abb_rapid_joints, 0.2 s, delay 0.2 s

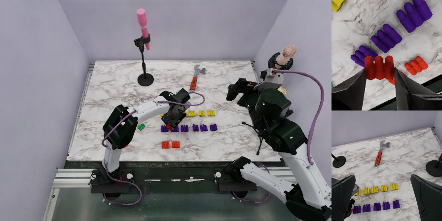R joints 33 45 73 -38 35 17, 242 -251 403, 99 -4 -15, -7 -98 -18, 87. L joints -49 114 89 -53 1 -6, 252 8 64, 13 -16 -98, -68 -73 3, 39. Camera -174 46 947, 51 -1 -86, -1 -100 0
T_ROB_R: MoveAbsJ [33.4,45.4,72.6,-38.3,35.1,17.4], vmax, fine, tool0;
T_ROB_R: g_MoveTo 86.9;
T_ROB_L: MoveAbsJ [-48.9,113.9,88.8,-53.0,1.4,-6.4], vmax, fine, tool0;
T_ROB_L: g_MoveTo 39.5;

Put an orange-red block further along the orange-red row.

T_ROB_R: g_MoveTo 87.0;
T_ROB_L: MoveAbsJ [-56.8,118.4,97.1,-58.4,-5.7,-31.6], vmax, fine, tool0;
T_ROB_L: g_MoveTo 25.4;
